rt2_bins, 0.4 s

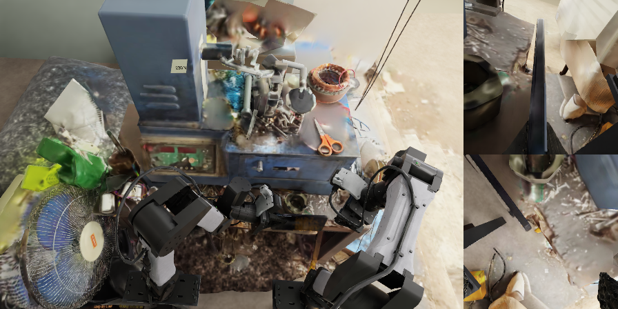R 202 -282 177, 14 21 -97, 82 -57 0, 93. L 197 -127 65, -5 -95 -31, -96 -4 26, 9. Camera -94 25 873, 54 1 -84, 6 -100 2

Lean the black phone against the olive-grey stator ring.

0 127 128 128 129 128 129 0 128 128 127 128 128 128 255
